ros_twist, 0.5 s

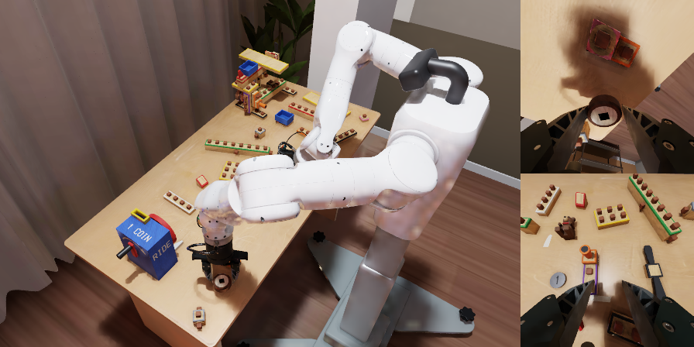R 387 17 65, 51 5 -86, 8 -100 -1, 44. L 323 416 46, -15 21 -97, -83 -55 1, 51. Camera -79 816 1036, 39 -58 -71, -83 -56 0

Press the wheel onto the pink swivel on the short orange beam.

right_twist: {linear: {x: 0.000, y: 0.000, z: 0.000}, angular: {x: 0.00, y: 0.00, z: 0.00}}
right_gripper: {position: 0.045}
left_twist: {linear: {x: 0.065, y: -0.109, z: 0.044}, angular: {x: 0.00, y: -0.01, z: -0.89}}
left_gripper: {position: 0.010}
